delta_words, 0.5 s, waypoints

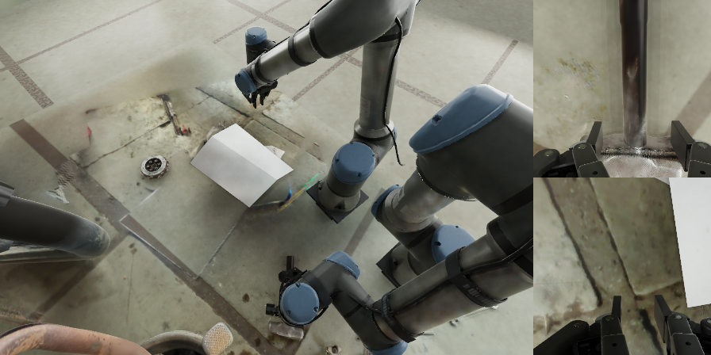R -37 808 867, 0 100 0, -85 0 -53, 30. L 68 888 50, 0 100 0, 100 0 -9, 60. Camera 941, 0 86 52, 100 0 0

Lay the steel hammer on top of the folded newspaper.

R left 29 down 5 away 87 cw 5 open 1 L left 3 down 39 away 1 cw 1 open 1
